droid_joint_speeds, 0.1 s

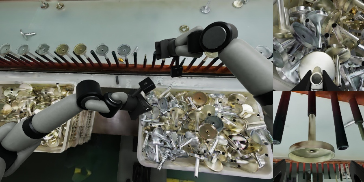R joints -51 34 -44 -90 -88 -51 -36, 623 -92 211, 52 18 -84, -24 97 5, 82. L joints -27 49 -44 -133 72 61 -1, 367 -23 185, 0 -68 -73, -79 -45 42, 13. Torso joints 706. Base. Camera 290 -9 651, 30 8 -95, 7 -100 -7

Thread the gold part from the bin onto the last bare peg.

[0.05, 0.28, 0.19, -0.22, 0.50, 0.20, 0.00, 0.07, -0.09, 0.34, 0.12, -0.12, 0.70, -0.46, 0.01, 1.00, 0.000, 0.000, 0.000, 0.00]
